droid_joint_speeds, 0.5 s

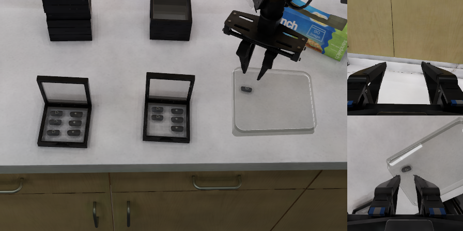R joints -2 51 -13 -3 55 39, 491 -327 56, -6 -4 -100, -66 -75 7, 26. L joints 5 -57 66 1 -16 0, 292 313 488, 99 7 10, 7 -100 -2, 65. Camera 1 0 701, 53 -19 -83, -21 -97 9

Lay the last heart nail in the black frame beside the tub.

[0.05, -0.01, 0.08, -0.06, -0.09, -0.66, 0.60, 0.00, 0.00, 0.00, 0.00, 0.00, 0.00, 0.00]
